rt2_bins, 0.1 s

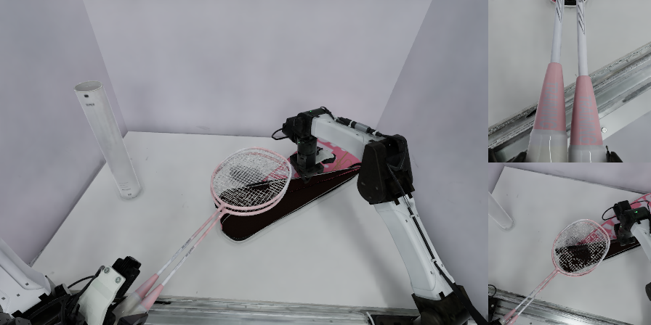R 441 -199 63, 7 -17 -98, 90 44 -1, 2. L -27 196 192, 61 -35 -71, -50 -86 -1, 49. Camera -174 7 670, 75 1 -66, 3 -100 2

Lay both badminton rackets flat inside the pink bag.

0 128 128 128 128 128 128 255 128 128 128 128 128 128 238
